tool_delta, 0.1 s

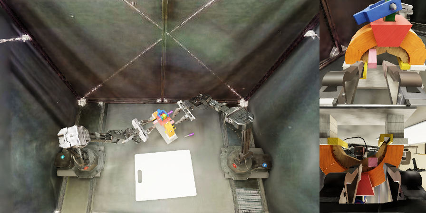R 97 1123 454, -78 35 -53, 56 0 -83, 37. L -46 1129 429, 77 35 53, 57 -1 -82, 34. Camera 1247, 0 90 44, 100 0 0

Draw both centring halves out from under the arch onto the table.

R502499517500500501501 L502500515500501500502
